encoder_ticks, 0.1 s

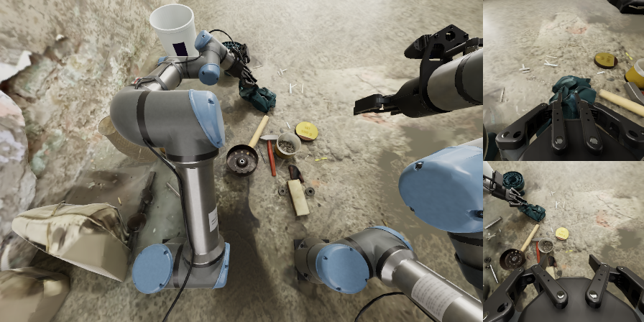R joints -72 -54 -113 -77 81 15, 376 -323 401, 45 -3 -89, -2 -100 2, 88. L joints -89 -135 -69 -61 45 83, 778 -48 120, 7 -70 -71, -100 -9 -1, 29. Camera 77 14 769, 40 0 -92, 0 -100 0
1224,1428,761,1174,2969,2224,88,1035,507,1262,1357,2563,2995,29

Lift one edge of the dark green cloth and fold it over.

1224,1428,761,1174,2969,2224,88,1015,487,1291,1355,2605,2973,0
